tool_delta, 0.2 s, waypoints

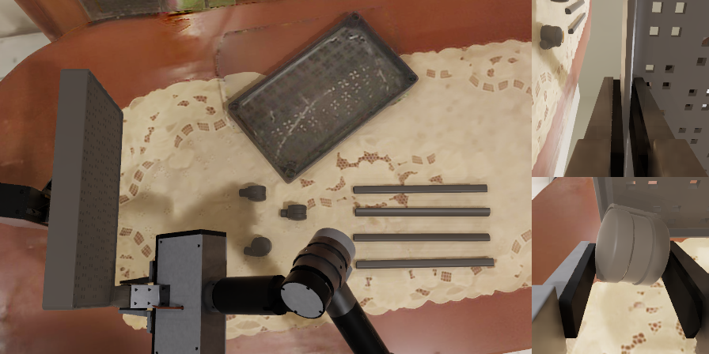R -175 743 -7, -76 65 -1, -1 1 100, 29. L -219 760 103, 99 -1 -11, -1 -100 0, 3. Camera 872, 1 98 21, 100 -1 0

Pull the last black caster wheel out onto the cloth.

R501500500499501499471 L500500499500500500497
